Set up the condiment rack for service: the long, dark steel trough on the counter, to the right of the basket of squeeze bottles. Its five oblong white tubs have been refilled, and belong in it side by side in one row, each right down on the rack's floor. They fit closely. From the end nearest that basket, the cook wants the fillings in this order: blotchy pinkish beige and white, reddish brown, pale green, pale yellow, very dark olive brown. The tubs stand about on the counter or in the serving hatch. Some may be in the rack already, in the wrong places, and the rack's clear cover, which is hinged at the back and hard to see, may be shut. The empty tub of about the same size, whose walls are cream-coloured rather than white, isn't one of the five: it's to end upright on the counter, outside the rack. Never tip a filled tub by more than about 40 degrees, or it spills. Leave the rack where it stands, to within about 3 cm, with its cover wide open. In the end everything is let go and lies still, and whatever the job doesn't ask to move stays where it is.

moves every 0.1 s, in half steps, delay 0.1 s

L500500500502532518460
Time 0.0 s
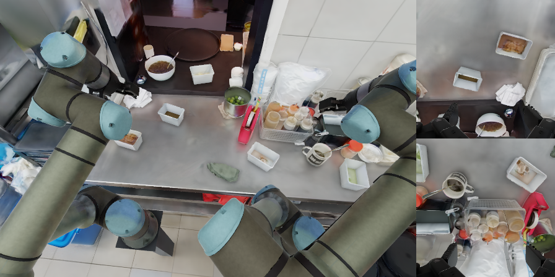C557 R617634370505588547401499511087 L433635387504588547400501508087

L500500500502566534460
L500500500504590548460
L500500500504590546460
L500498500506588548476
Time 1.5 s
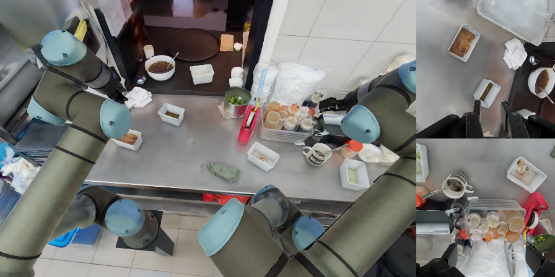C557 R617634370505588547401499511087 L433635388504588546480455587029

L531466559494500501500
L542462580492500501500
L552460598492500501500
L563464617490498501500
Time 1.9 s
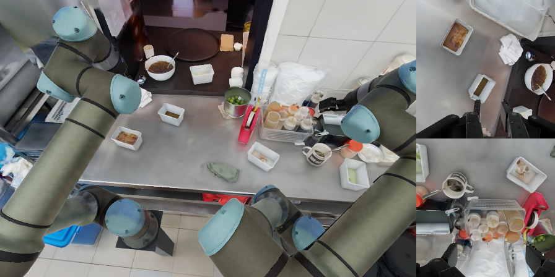C557 R617634370505588547401499511087 L440628402504590543480459589029

L573470636488498499500
L583482651488498499500
L588498663486500502500
L593520670486500502500
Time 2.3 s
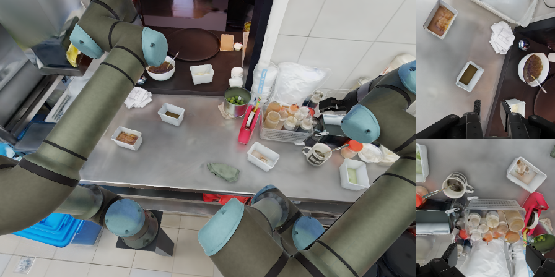C557 R617634370505588547401499511087 L454624429503593536480465592029

L600540677486500502500
L602564677486498502500
L601586673486498504500
L598606663486498504500
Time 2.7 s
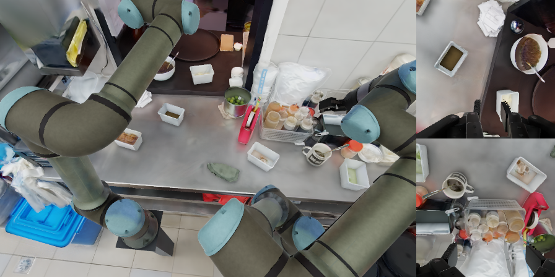C557 R617634370505588547401499511087 L473634461501596527479473594029

L595624654486498502500
L589638638486498502500
L581646621486498502500
L571648602488498503500
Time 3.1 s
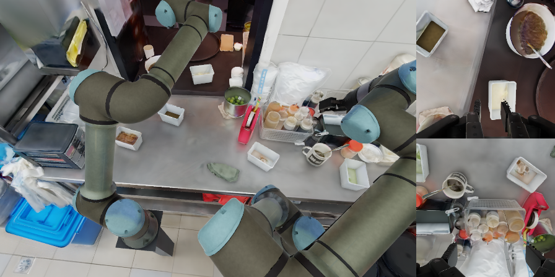C557 R617634370505588547401499511087 L490657488500598519479481596029

L561646587488498503500
L551640570490498503500
L541624554490500501500
L533604536492500501500
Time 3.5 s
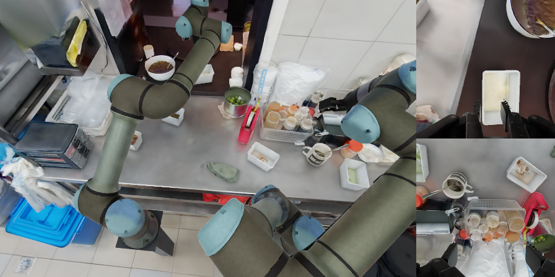C557 R617634370505588547401499511087 L499683502498599513478487597029

L523576525
L514548514
L505522505
L502506502
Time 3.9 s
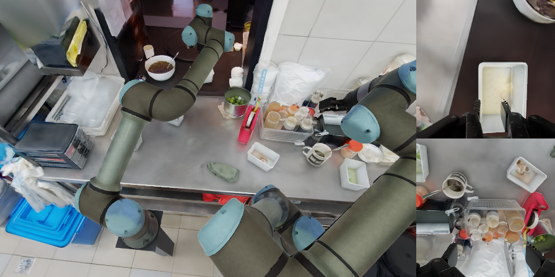C557 R617634370505588547401499511087 L502693505498599511478489597029

hold
hold
hold
hold
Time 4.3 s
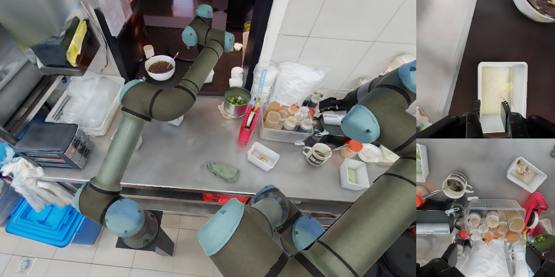C557 R617634370505588547401499511087 L503693505498599511478489597029

hold
L502522500
L506564497
L507598491
L505582487
L501540492
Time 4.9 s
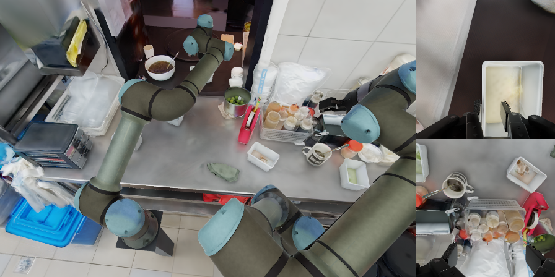C557 R617634370505588547401499511087 L503708504497599510478490597029

L500504498
L500492502
L500494502
L500496500
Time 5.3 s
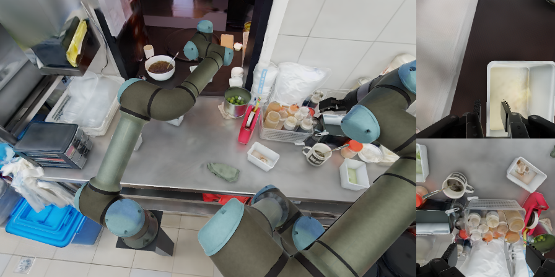C557 R617634370505588547401499511087 L503709503498599510478489597029

hold
hold
hold
hold
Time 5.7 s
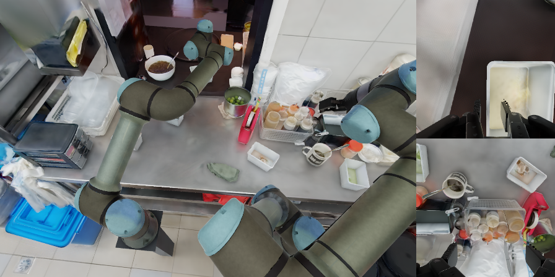C557 R617634370505588547401499511087 L503709503498599511478489597029

L500500502500500500470
L500500502500500500470
L500500500500500500471
L500504498498500500487
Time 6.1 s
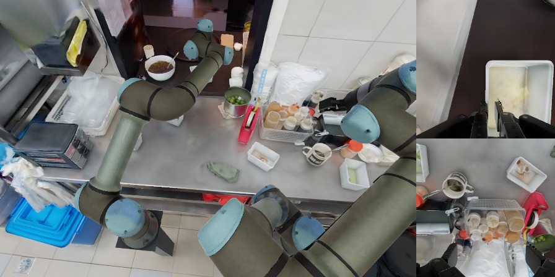C557 R617634370505588547401499511087 L504708504498599511478489597003

L500476498
L500450498
L498420482
L496408466
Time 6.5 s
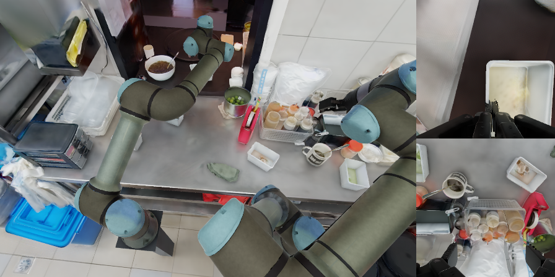C557 R617634370505588547401499511087 L503701503498599510478490597003

L495408438500484500497
L493422424500470500497
L491434410500460500497
L491436410502460500497
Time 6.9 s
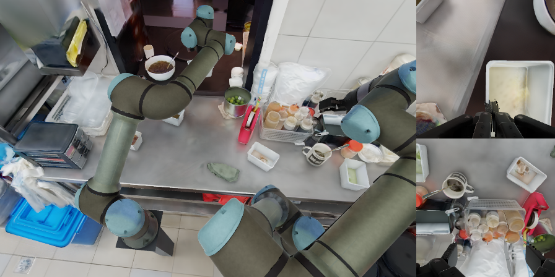C557 R617634370505588547401499511087 L502687492496599509466490594003

L493438408502460500497
L491436408502460500497
L491438408500462500497
L491438406500462500497
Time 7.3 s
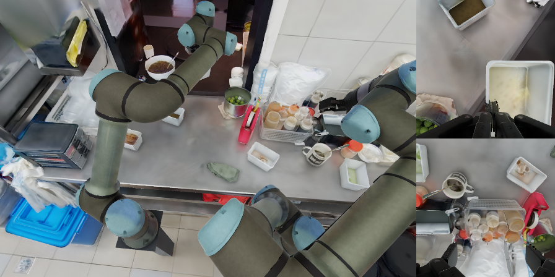C557 R617634370505588547401499511087 L501676475494599509444489582003

L491440408500462500497
L491438406500460500497
L491440408500460500497
L491440408500462500497
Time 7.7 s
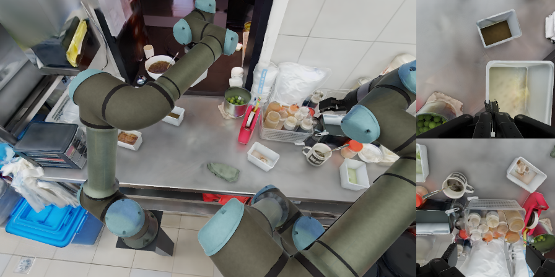C557 R617634370505588547401499511087 L499665458492599507425489565003

L495462444500476500497
L497484476500490500497
hold
hold
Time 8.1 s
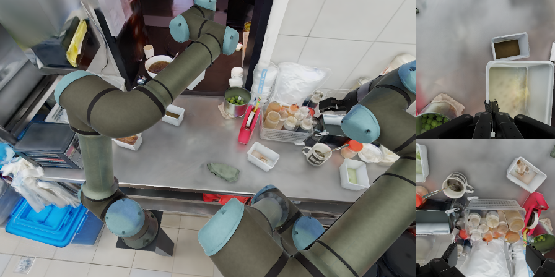C557 R617634370505588547401499511087 L498659449491599506417489554003

hold
hold
L506508497
L522532485500494500497
L544566466500486500497
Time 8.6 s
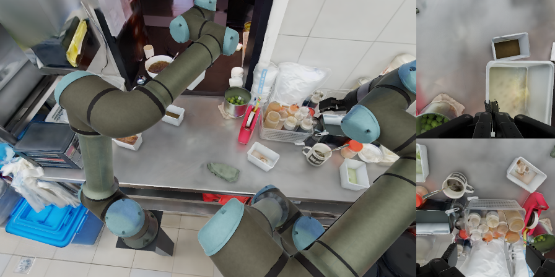C557 R617634370505588547401499511087 L499661448491599506416489554003

L562598444500478498497
L569622423500472498497
L571640405500468498497
L563648388500466500497
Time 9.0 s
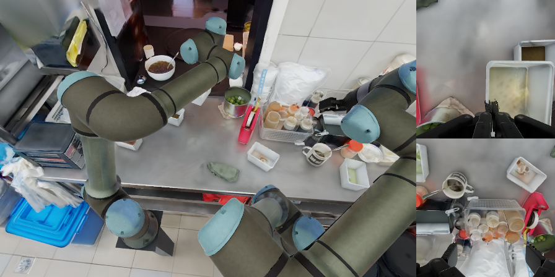C557 R617634370505588547401499511087 L510679438491599504409490541003

L550648377500468500497
L535640373498468500497
L520626379500470500497
L507602394500474502497
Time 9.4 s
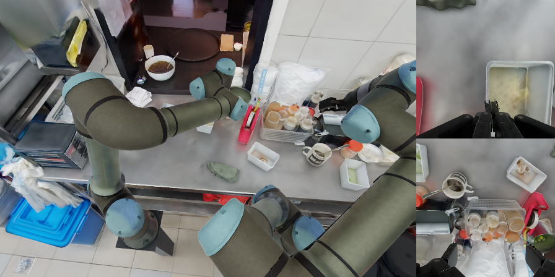C557 R617634370505588547401499511087 L518706415490599502403490521003

L500578415500480502497
L498548448500488500497
L497520478
L499504494
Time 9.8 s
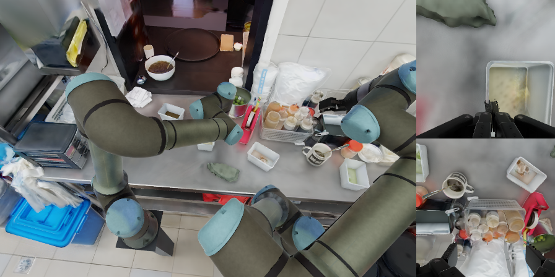C557 R617634370505588547401499511087 L518719401490599501401489510003

hold
hold
hold
L500500500500500500527
L500500500500500500527
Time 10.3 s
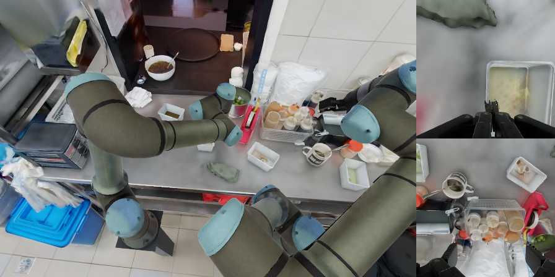C557 R617634370505588547401499511087 L518719401490599501401489510003

L500500500500500500527
L500500500500500500514
L500474500
L500448500
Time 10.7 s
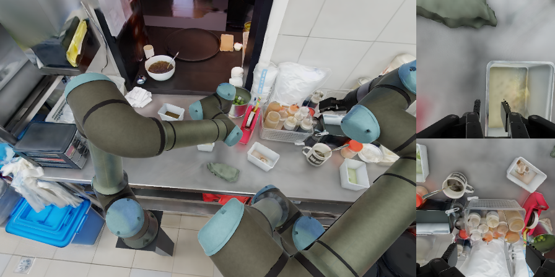C557 R617634370505588547401499511087 L518719401489599501401489510030

L500454500
L500480500
hold
hold
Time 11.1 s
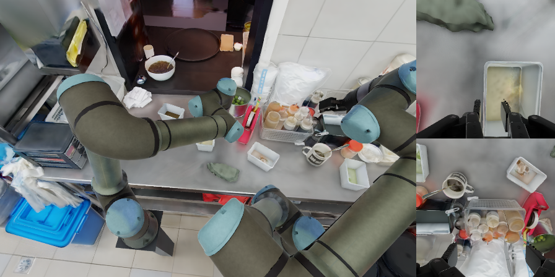C557 R617634370505588547401499511087 L518713401490599501401489510030

L495496507
L478488519
L450474538498500498500
L420460558498498496500
L392448571497498494500
L362438579497500492500
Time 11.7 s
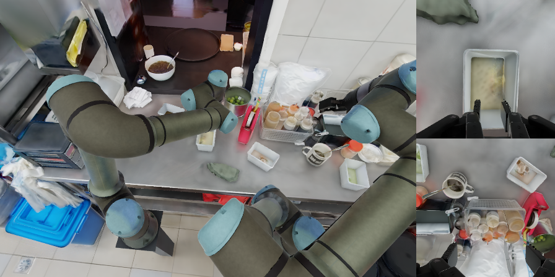C557 R617634370505588547401499511087 L505707410491600500401491509030

L334426578499500492500
L309418573499500492500
L288410562501500492500
L270406546503500490500
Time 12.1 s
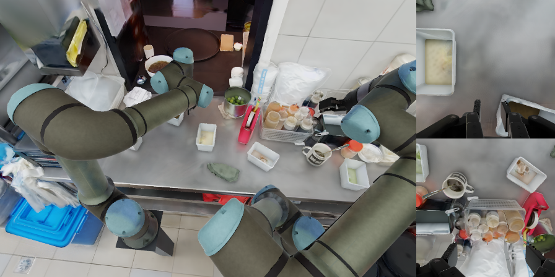C557 R617634370505588547401499511087 L477695422496600499401496509030

L253400524505500489500
L246396498507500491500
L247394472507500493500
L252396445509500495500
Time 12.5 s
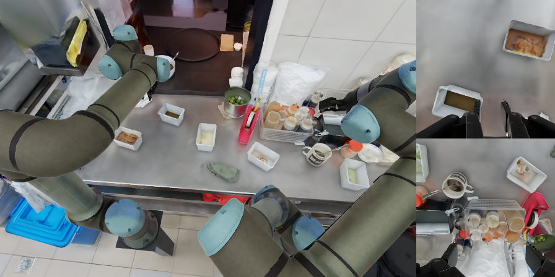C557 R617634370505588547401499511087 L425674424502600503400502509030

L263398422510500497500
L279402402512500497500
L301406389512500499500
L326412378512500501500
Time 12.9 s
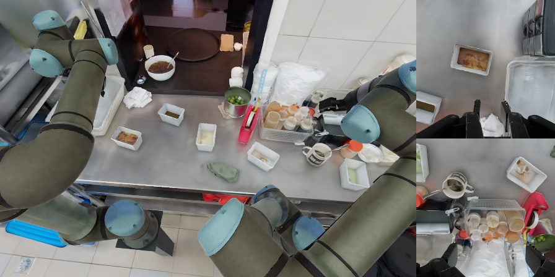C557 R617634370505588547401499511087 L384656408505599509401504509030

L352420375510500503500
L376428378508500503500
L402440391506500503500
L426450408506500503500
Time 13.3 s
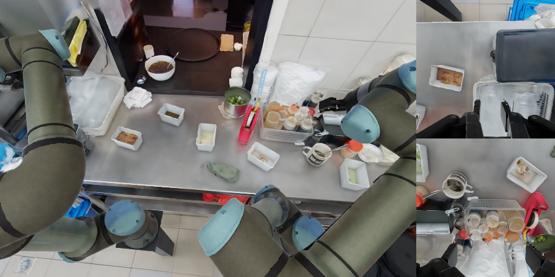C557 R617634370505588547401499511087 L360642386503599515400502510030

L449464432
L471478457
L488490481
L497496494
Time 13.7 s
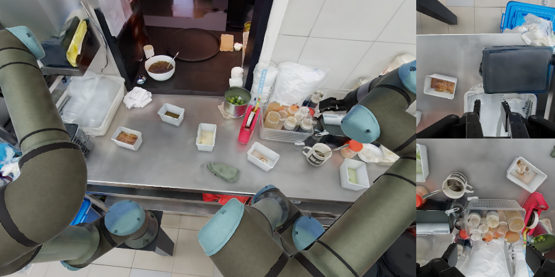C557 R617634370505588547401499511087 L353638376502599517400501510030

hold
hold
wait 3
R500500500498466482460
R500500500496432464460
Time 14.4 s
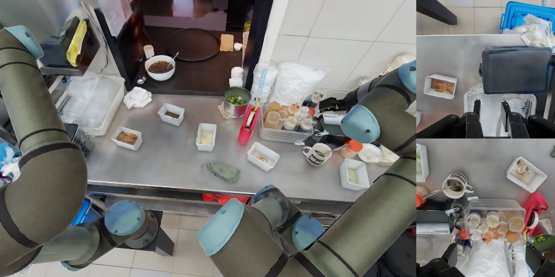C557 R617634370505588547400500509087 L353637376502599517400501510030

R500500500496410452460
R500498500496410452460
R500498500496410452472
R500498500494410452483
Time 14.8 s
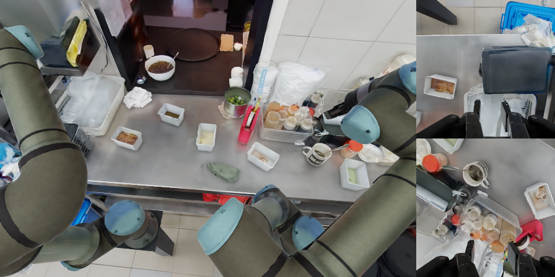C557 R617634370505588547414527457040 L353637376502599517400500510030

R500498500494410452500
R500498500494410452500
R500500500496444470500
R500500500499478488500
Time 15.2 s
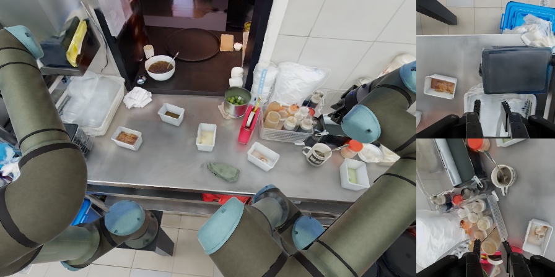C557 R617634370505588547461544419030 L353637376502599517400500510030

hold
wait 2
R500498504
R496496515498500502500
R492492533497500506500
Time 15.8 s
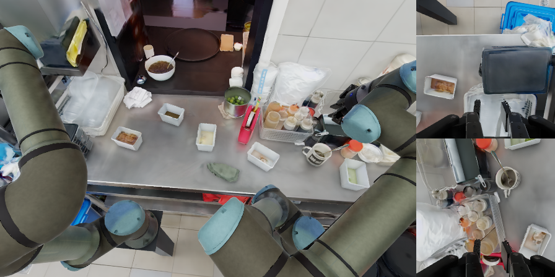C557 R617634371504589546466545417030 L353637376502599517400501510030

R486488552493498509500
R478488571491498511500
R465492591487498512500
R451498613486500514500
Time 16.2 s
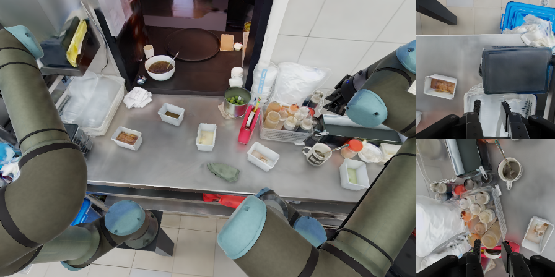C557 R614632380499591542464539415030 L353638376502599517400501510030

R431508631483500512500
R407520644481500510500
R376536656479500509500
R344552660478500505500
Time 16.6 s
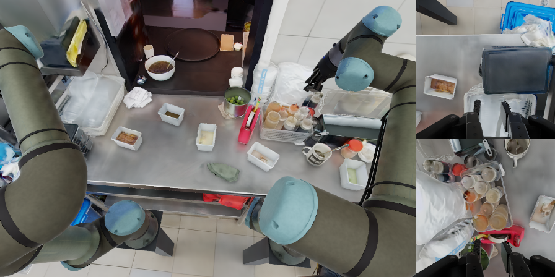C557 R600634405492594532462527412030 L353638376502599517400501510030

R312572658480500502500
R278590644482500498500
R249608625483502496500
R226622598485502494500
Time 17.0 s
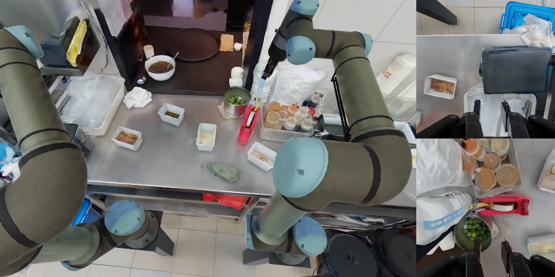C557 R558650436492598518461514409030 L353638376502599517400501510030

R321582554491500495500
R319588532491500495500
R288606515493500493500
R312594511493500495500
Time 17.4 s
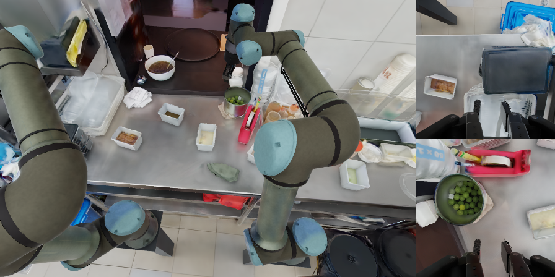C557 R518669444496599512461510408030 L353638376502599517400501510030

R326592491497500492500
R312600476497502492500
R255634453497500490500
R294620444499500492500
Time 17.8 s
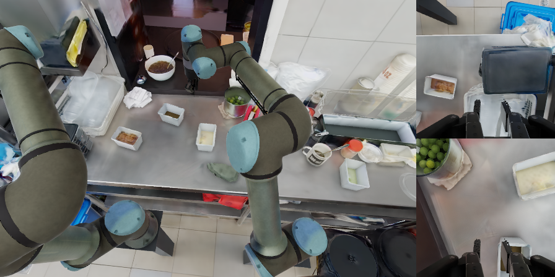C557 R487685441500599510461509408030 L353638376502599517400501510030

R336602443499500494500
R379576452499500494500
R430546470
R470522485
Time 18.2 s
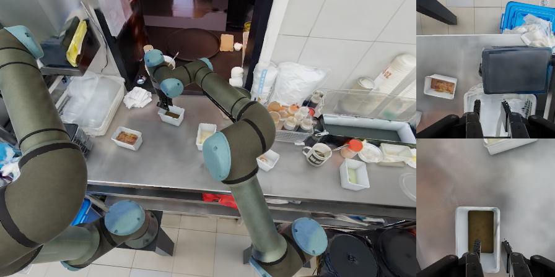C557 R458702432504599510462511408030 L353637376502599517400501510030

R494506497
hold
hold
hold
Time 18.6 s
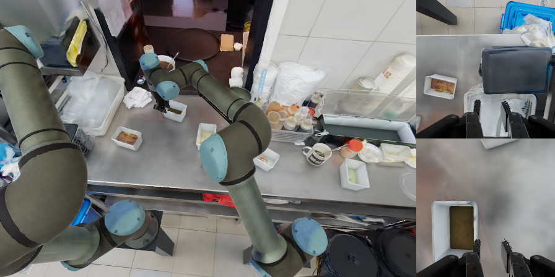C557 R456704431504599510462511408030 L353637376502599517400501510030

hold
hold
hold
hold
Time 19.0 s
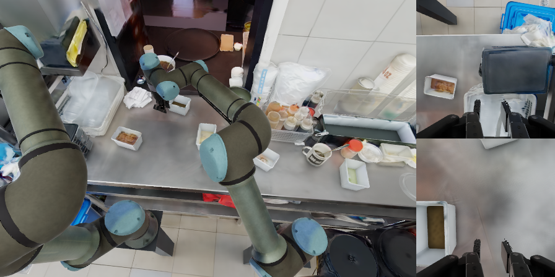C557 R456704431504599510462511408030 L353637376502599517400501510030

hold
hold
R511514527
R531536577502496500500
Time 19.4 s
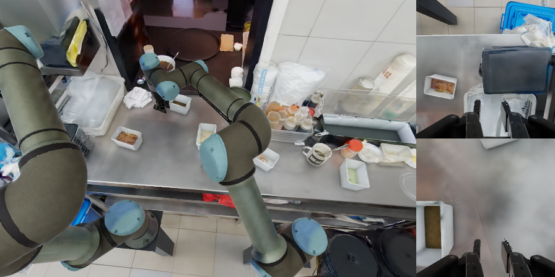C557 R456704431504599510462511408030 L353637376502599517400501510030

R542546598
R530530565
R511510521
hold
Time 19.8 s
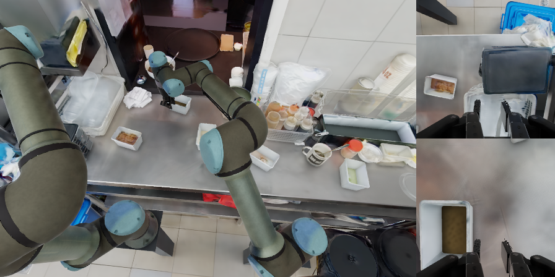C557 R461710443504599510464511407030 L353637376502599517400501510030

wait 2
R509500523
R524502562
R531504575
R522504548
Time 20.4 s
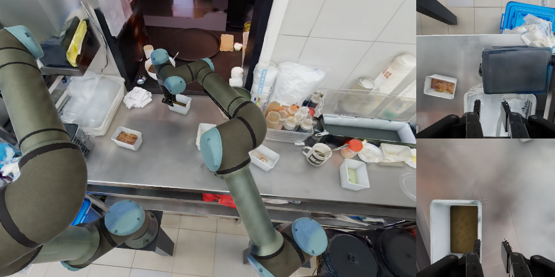C557 R464710452504599511464512408030 L353637376502599517400501510030

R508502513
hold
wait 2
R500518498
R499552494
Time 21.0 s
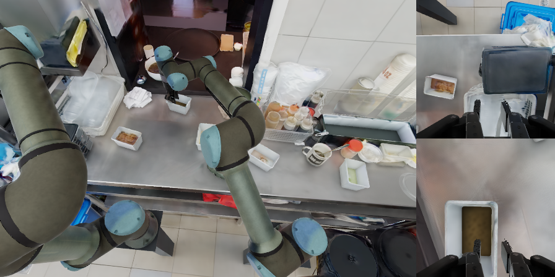C557 R465711454504599511464511407030 L353637376502599517400501510030

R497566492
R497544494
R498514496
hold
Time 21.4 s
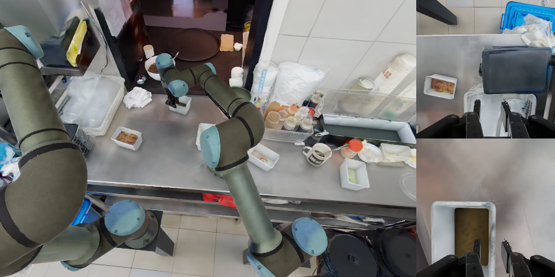C557 R465719453504599511464511408030 L353637376502599517400501510030

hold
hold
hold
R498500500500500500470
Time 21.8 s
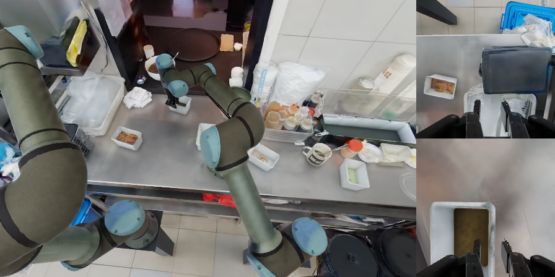C557 R465720453504599510464511407030 L353637376502599517400501510030

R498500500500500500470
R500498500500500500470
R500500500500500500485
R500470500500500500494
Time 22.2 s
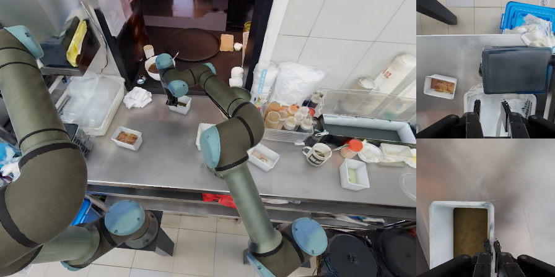C557 R465719453504599511464511408006 L353637376502599517400501510030

R500440500500500500494
R518404486500502500494
R535392472500506502494
R560400450500520502494
